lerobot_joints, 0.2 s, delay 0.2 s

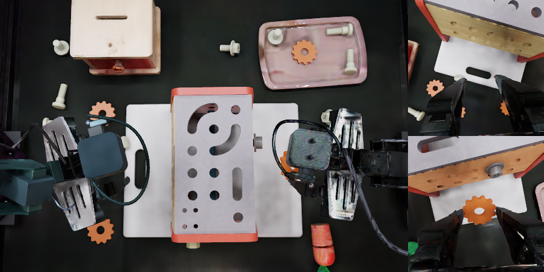R joints -3 -20 44 -1 38 6, 21 -141 141, 4 46 -89, 99 -15 -4, 49. L joints -5 -22 43 20 44 -35, 20 147 155, 16 -48 -86, -94 -33 1, 43. Camera 1 4 698, 12 1 -99, 0 -100 -1
{"right_j1.pos": -3.0, "right_j2.pos": -20.3, "right_j3.pos": 44.2, "right_j4.pos": -0.9, "right_j5.pos": 37.7, "right_j6.pos": 5.8, "right_grip.pos": 80, "left_j1.pos": -5.5, "left_j2.pos": -21.6, "left_j3.pos": 42.7, "left_j4.pos": 20.3, "left_j5.pos": 43.8, "left_j6.pos": -35.4, "left_grip.pos": 70}

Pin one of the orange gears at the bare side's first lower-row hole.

{"right_j1.pos": -3.0, "right_j2.pos": -20.3, "right_j3.pos": 44.2, "right_j4.pos": -0.9, "right_j5.pos": 37.7, "right_j6.pos": 5.8, "right_grip.pos": 10, "left_j1.pos": -3.2, "left_j2.pos": -18.5, "left_j3.pos": 40.7, "left_j4.pos": 18.0, "left_j5.pos": 46.8, "left_j6.pos": -14.1, "left_grip.pos": 70}
